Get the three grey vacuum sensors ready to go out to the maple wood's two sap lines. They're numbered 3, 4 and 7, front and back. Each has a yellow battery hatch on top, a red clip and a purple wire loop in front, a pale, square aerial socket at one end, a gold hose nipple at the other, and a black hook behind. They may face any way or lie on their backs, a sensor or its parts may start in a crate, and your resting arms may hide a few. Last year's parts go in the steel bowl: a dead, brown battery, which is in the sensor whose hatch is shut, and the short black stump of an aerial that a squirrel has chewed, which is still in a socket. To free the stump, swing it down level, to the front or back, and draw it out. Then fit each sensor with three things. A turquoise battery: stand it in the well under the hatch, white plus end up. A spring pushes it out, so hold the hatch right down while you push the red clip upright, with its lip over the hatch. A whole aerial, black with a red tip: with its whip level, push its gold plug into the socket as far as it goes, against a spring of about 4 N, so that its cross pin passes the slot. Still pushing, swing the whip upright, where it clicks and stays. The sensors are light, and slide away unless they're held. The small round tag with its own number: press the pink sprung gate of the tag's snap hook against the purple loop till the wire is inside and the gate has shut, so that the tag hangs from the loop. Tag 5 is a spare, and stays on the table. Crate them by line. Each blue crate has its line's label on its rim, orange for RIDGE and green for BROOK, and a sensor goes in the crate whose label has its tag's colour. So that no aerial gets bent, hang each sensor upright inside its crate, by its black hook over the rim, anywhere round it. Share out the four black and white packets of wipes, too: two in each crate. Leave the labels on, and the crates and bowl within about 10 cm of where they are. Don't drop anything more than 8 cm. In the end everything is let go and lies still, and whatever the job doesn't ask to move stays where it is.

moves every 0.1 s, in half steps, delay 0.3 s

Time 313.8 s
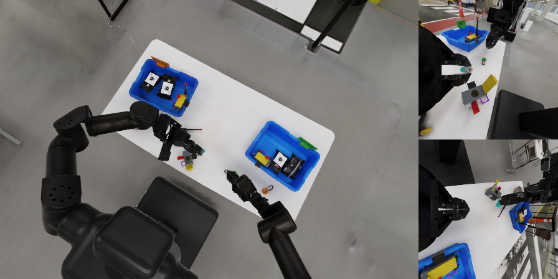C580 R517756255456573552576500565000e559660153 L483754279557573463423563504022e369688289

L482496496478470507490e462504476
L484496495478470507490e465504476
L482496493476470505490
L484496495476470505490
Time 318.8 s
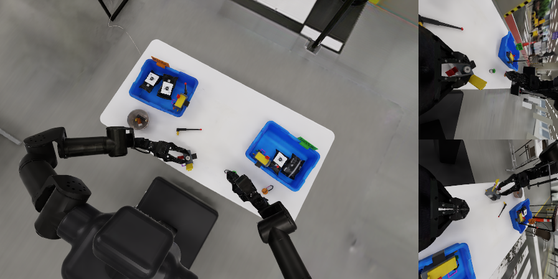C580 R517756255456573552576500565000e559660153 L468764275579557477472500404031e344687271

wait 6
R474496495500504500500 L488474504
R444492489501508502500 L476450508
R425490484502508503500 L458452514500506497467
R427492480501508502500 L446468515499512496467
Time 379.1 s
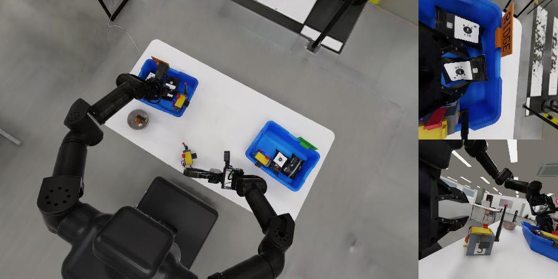C580 R465752257402509516513596523041e548687192 L441779375518590540591501458075e383685294

R528498481 L494444485
R538502477 L494426489
R524502485 L497450492
R525502484 L506456481502502499515
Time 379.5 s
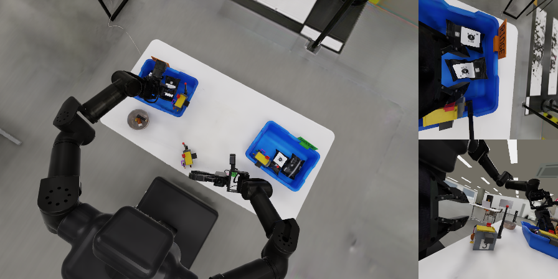C580 R472752254402509516513596523041e550685189 L439769373518590540591501458075e376682294

R534500479 L509448466500502500515
R540502480 L511444464502502499511
R522502489 L511456462501512502505e480500493
R508502497 L512468456501522504500e488498497
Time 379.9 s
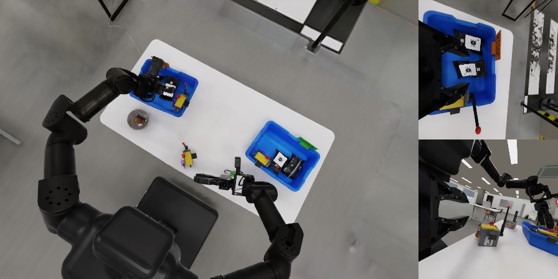C580 R477752250402509516512597523041e551683187 L439758369518590540591501457082e371679294

L514474459500532507500
L513478460502536509500
L514476462504538509500
L514480459503538510500
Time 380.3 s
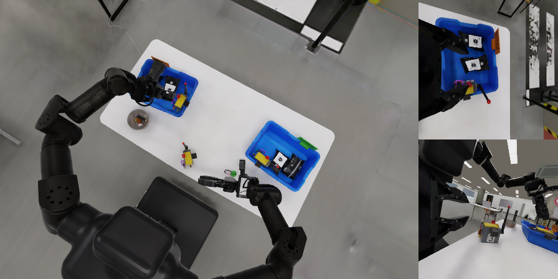C580 R481752248402509516513597523041e552682185 L442750360521590538585503447090e367678293

L514484459503538510500
L514484459502538509500
L513486458502538509500
L514486459503538510500
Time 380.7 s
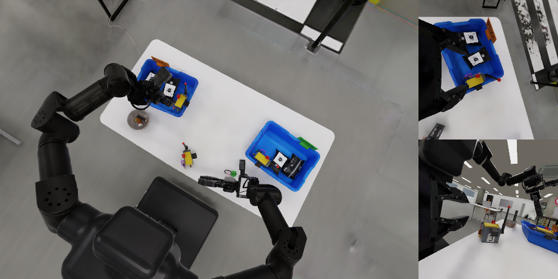C580 R481752248402509516513596523041e552682185 L445746352524591533566509426090e366674294

L515490456503538510500
L516490455503540508500e497464510
L514492455502540509500e496458511
L512492459503538510500
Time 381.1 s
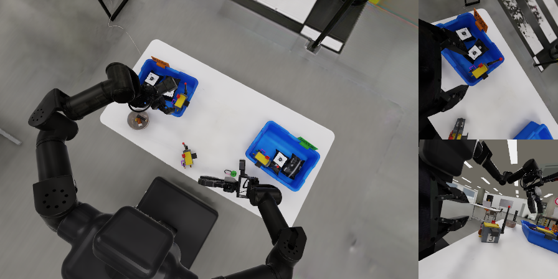C580 R481752248402509516513596523041e552682185 L448744342526593526542513410090e367671296

L516494458504538509500
L516496455503538510500
L515496454502540509500
L518496454502540509500
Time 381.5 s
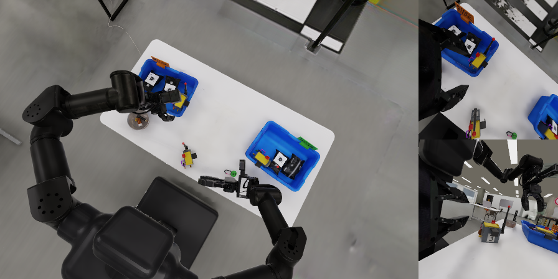C580 R481752248402509516513596523041e552682185 L451743333526595519514516402090e367664298

L514500455503538510500
L516500455502540509500
L515500454502540509500
L514502455503538510500
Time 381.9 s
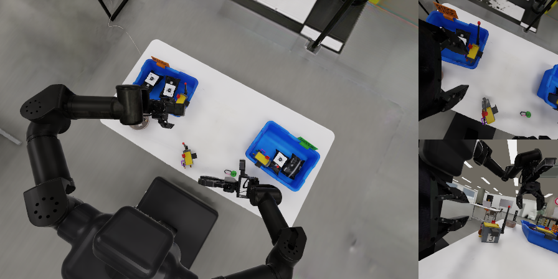C580 R481752248402509516513596523041e552682185 L454742324524596513485517403090e369660299

L516504451502540509500
L515504454502540509500
L514506455502540509500
L515506454502540509500
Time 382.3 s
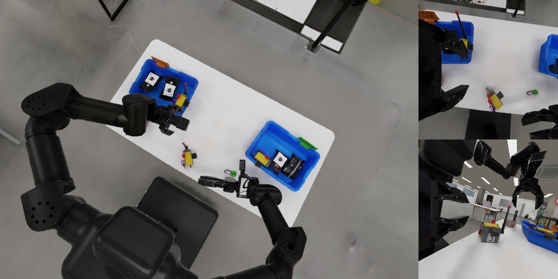C580 R481752248402509516513596523041e552682185 L458742314520598507457516411090e372655301

L512508453500538510500
L514508452500538510500
L514508455502538509500
L514510455502540509500
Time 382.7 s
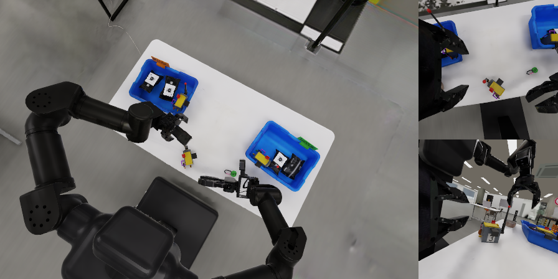C580 R481752248402509516513596523041e552682185 L461744305515599503432512427090e377650302

L514512455500540510500
L514514455500538510500
L513516460502538509500
L513518460502538509500
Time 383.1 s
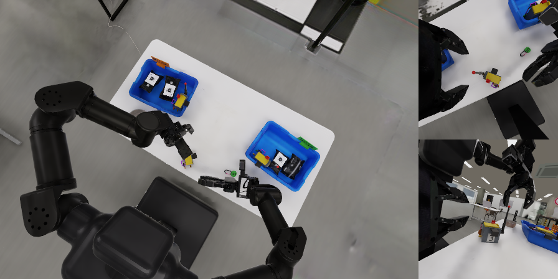C580 R481752248402509516513596523041e552682185 L464746295508600500414507450090e385647303

L513524460500526507500
L511526462501514504500
L509526466500508503500e526526498
L507526472e516528498
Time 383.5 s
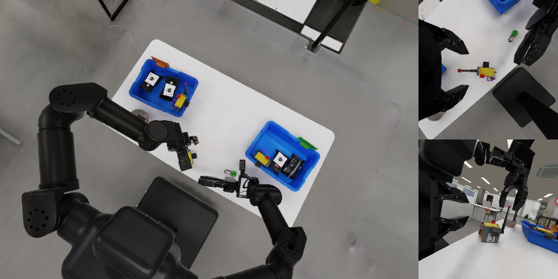C580 R481752248402509516513596523041e552682185 L467749287502600500403502474090e394646304

L504524479
L505518486
L504514489
L503514490
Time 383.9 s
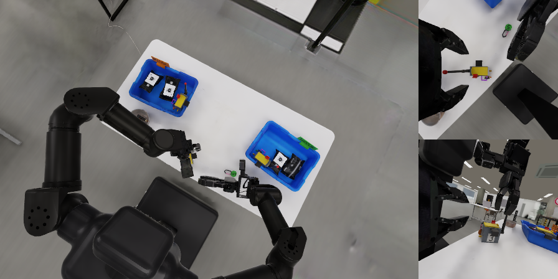C580 R481752248402509516513596523041e552682185 L468755280500600500402500480090e400650304

L503514490
L503516490
L503514490
L501510494
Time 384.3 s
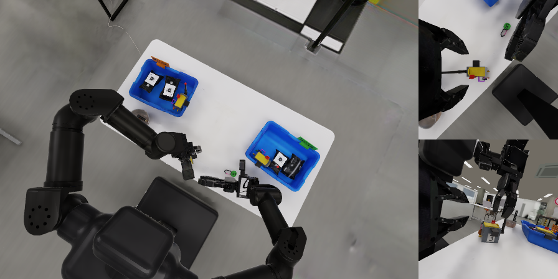C580 R481752248402509516513596523041e552682185 L469757279500600500402500479090e401652303

L500504497
hold
hold
L502524499
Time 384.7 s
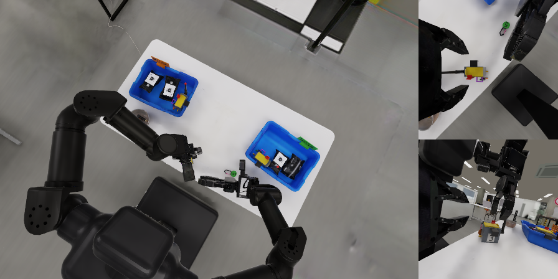C580 R481752248402509516513596523041e552682185 L469759278500600500402500479090e403653303

L500544500
L495540496
L498532497
L502528499
L498526497
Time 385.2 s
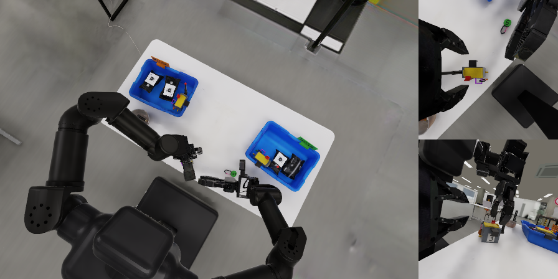C580 R481752248402509516513596523041e552682185 L469764278500600500402500479090e403656303

L499522498
L500518497
L500516497
L499516496
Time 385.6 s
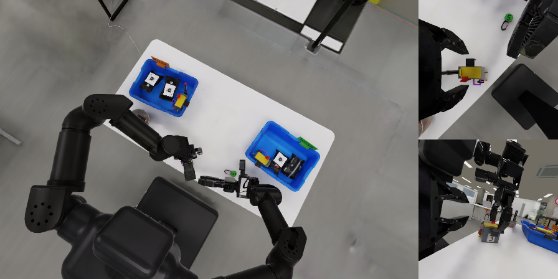C580 R481752248402509516513596523041e552682185 L469769279500600500402500479090e405659302

L500516497
L500514497
L500508497497502500460
L499502496497502500460
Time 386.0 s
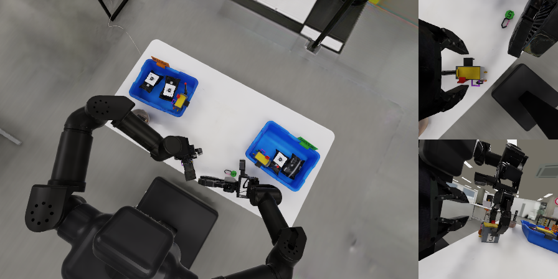C580 R481752248402509516513596523041e552682185 L469772279500600500402500479090e405661302

L498500501500500500460
L500500500500500500460
L500500500500500500460
L500500500500500500460
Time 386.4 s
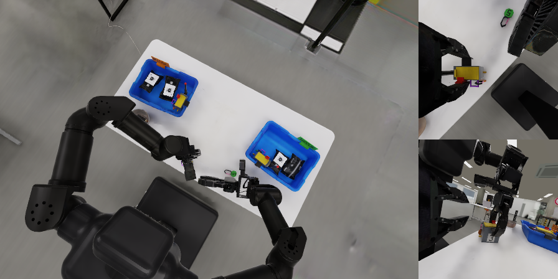C580 R481752248402509516513596523041e552682185 L470773278500600499402500480071e405661302

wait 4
L498468501
L498436501500504500490
L498430514502520496490
L494442525502534496490
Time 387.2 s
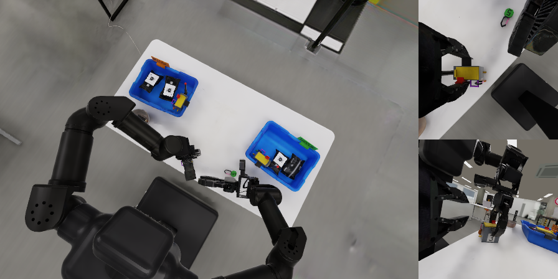C580 R481752248402509516513596523041e552682185 L469773278500600499402500480071e405660302

L478458537503538500490
L477464542504538499490
L473470548504536499490
L472474549504536499490
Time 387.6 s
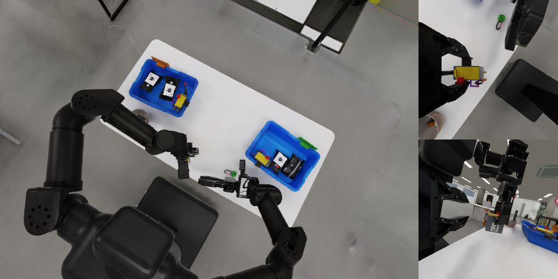C580 R481752248402509516513596523041e552682185 L467761281501600499400501498071e400651303

L471476552504536499490e462480499
L471478552503536500490e463484498
L473480550503536500490
L477480552504536499490
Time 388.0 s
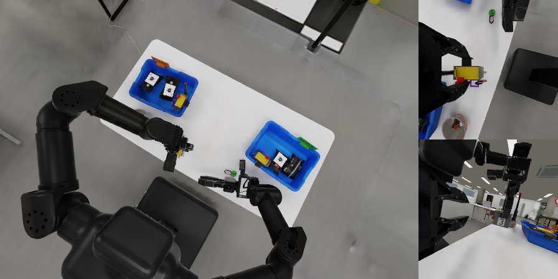C580 R481752248402509516513596523041e552682185 L461756289501600501404501526071e392643304

L474482552504536499490
L471484552504536499490
L470486553503536500490
L471486552503538500490
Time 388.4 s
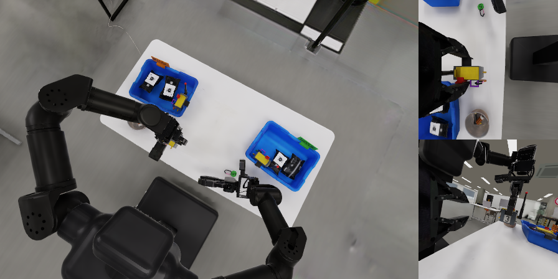C580 R481752248402509516513596523041e552682185 L455752298502600503415500553071e387639303

L472486553506536501490
L471486552504536502490
L470488550503536500490e487500500
L474486552504536499490e484504499
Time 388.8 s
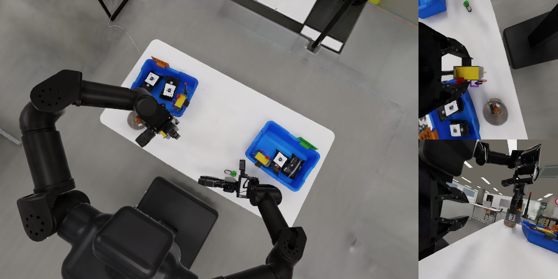C580 R481752248402509516513596523041e552682185 L448750309502600505436498577071e385636302

L476488548503536500490
L475490546504538502490
L474490549506538501490
L473490548503538500490
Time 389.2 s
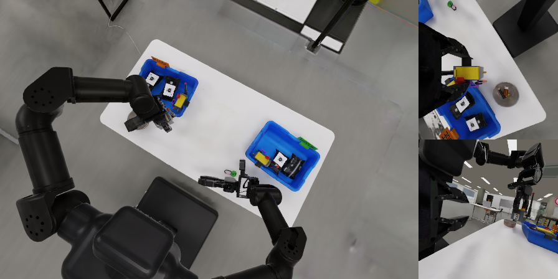C580 R481752248402509516513596523041e552682185 L441748318503600506457496590071e383635302

L472490546504536502490
L469492546505536504490
L471496544504538502490
L469496546504538502490e467498492
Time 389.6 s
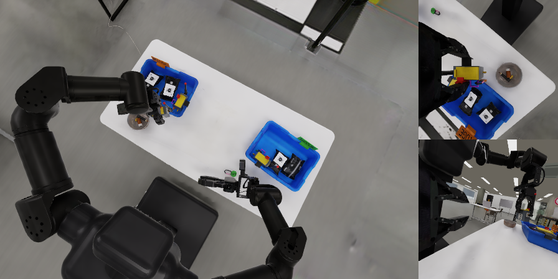C580 R481752248402509516513596523041e552682185 L435747328504600507484494599071e380634301

L466498545504536502490
L471502544504536502490
L469506546505538504490
L468510547505536504490
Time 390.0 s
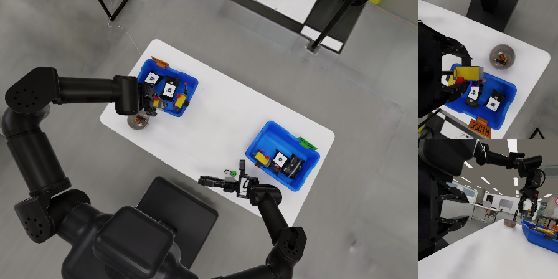C580 R481752248402509516513596523041e552682185 L429747338504600509513491599071e375633300

L475526534502522503490
L486538518501510502490
L494536505500506500490
L498528504
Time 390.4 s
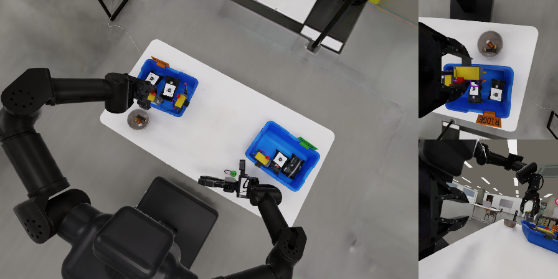C580 R481752248402509516513596523041e552682185 L423749347505599511539488591071e371633299

L501524504
L504520502
L504514502
L504512502
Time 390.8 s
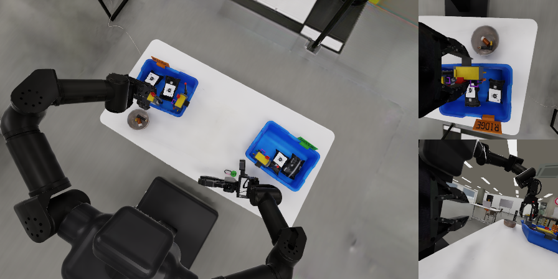C580 R481752248402509516513596523041e552682185 L421757348504599511542489590071e372637300

L503514500
L504514499
L504514499
L503508498
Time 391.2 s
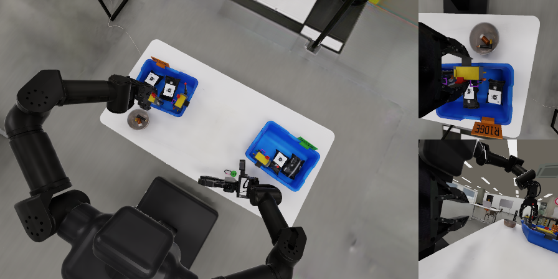C580 R481752248402509516513596523041e552682185 L421759349505599511542488590071e373638301

hold
hold
hold
L502500499500500503490
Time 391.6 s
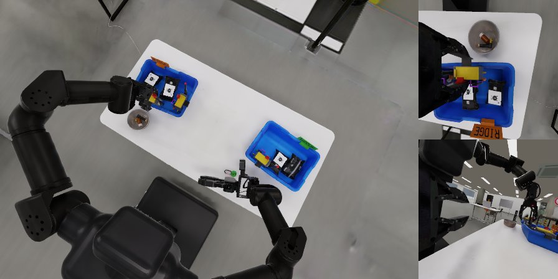C580 R481752248402509516513596523041e552682185 L422761349505599511542488590071e374640301

L499500498499500506490
L498508501
L500516503
L500518503
L501516502
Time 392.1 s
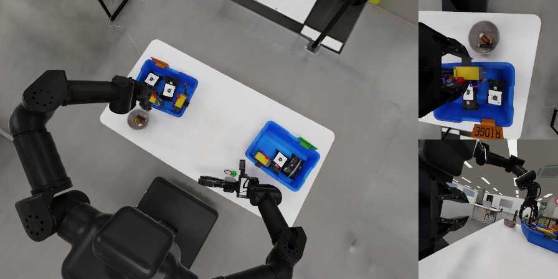C580 R481752248402509516513596523041e552682185 L422762349503599511543489590071e375640301

L500510503
L500510503
L501512502
L501508502
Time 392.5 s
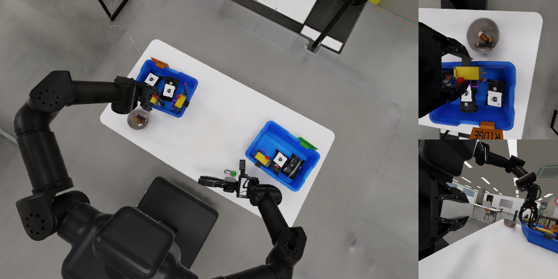C580 R481752248402509516513596523041e552682185 L422765349502599511542489590071e377642302

L501508502
L502512503
L501510502
hold
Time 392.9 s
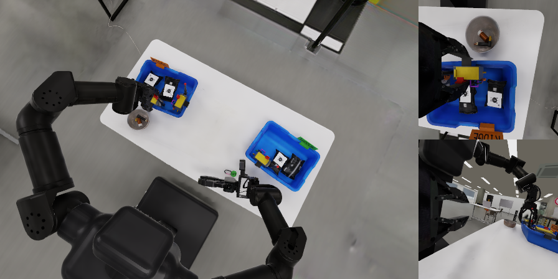C580 R481752248402509516513596523041e552682185 L422767349502599511542489590071e378643302

hold
hold
L501500502500500500514
L501500502500500500514
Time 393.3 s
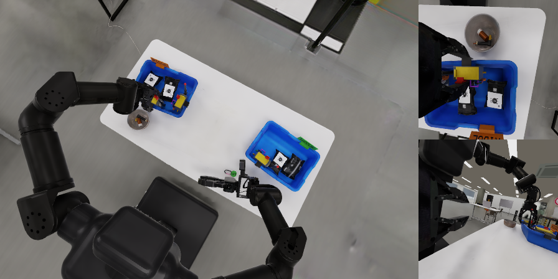C580 R481752248402509516513596523041e552682185 L422768350502599511543489590071e378644302

L501498502500500500512
L500498500500500500506
hold
hold
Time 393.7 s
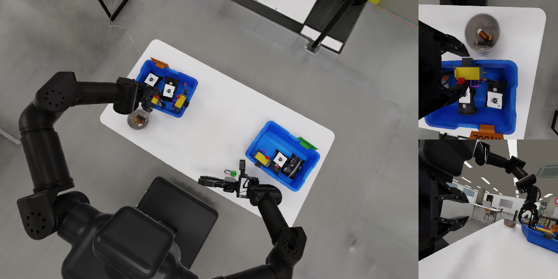C580 R481752248402509516513596523041e552682185 L422768350502599511542489590081e379644302

hold
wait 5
R500500500500500500540 L499476498
R500500500500500500540 L499450498
R500500500500500500540 L499432498
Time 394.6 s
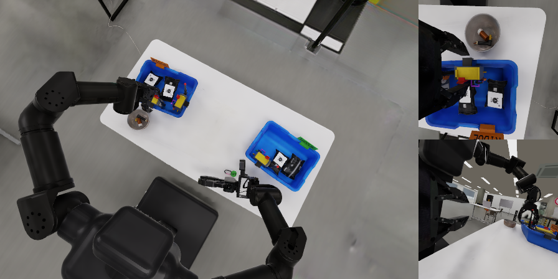C580 R481752248402509516513596523041e552682185 L422768350503599511543489590084e378643302

R500500500500500500535 L498428494
R500500500500500500524 L498434494
R500500500500500500514 L490440483
R500500500500500500505 L479444468
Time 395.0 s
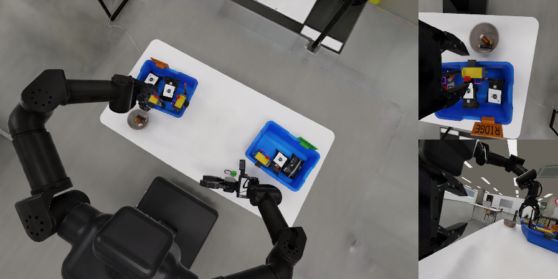C580 R481752248402509516513596523085e552682185 L422758349502599510542490590084e374637301

L480448463
L478450461
L476454458
L482470469
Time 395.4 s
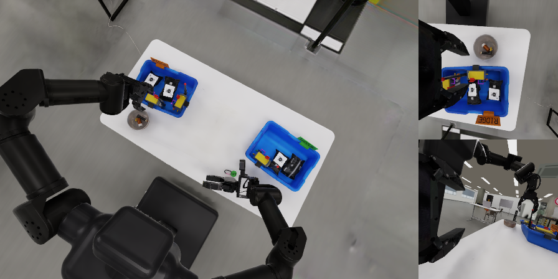C580 R481752248402509516513596523104e552682185 L419746344502599510542490590084e366630297

L485476474
L481476472
L484478472
L492488486
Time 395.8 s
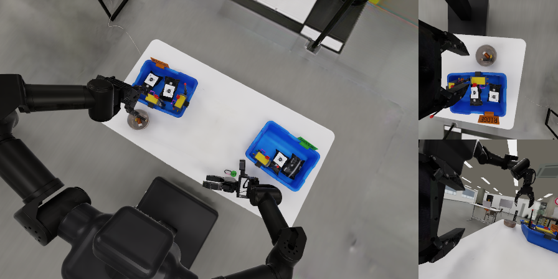C580 R481752248402509516513596523104e552682185 L414737336502599511542489590084e357627291

L494490489500500500520
L490488487498500501520
L492488486500500500516e477516490
L493490490500500500507e477520490
